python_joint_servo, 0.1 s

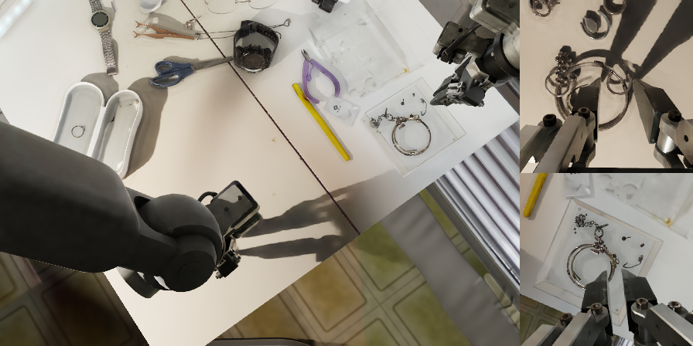R joints -104 -47 43 90 74 -21 -44, 498 -324 100, 9 19 -98, 91 -42 0, 14. L joints -52 -74 103 -127 -139 17 -39, 287 3 13, 14 -17 -98, -77 -64 0, 28. Camera 160 0 866, 27 -6 -96, -2 -100 6
right.servo_j([-1.818, -0.818, 0.744, 1.571, 1.285, -0.373, -0.762])
right.gripper.move(0.014)
left.servo_j([-0.916, -1.298, 1.797, -2.218, -2.420, 0.296, -0.676])
left.gripper.move(0.028)

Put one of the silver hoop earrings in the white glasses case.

left.servo_j([-0.904, -1.295, 1.795, -2.217, -2.412, 0.296, -0.680])
left.gripper.move(0.025)
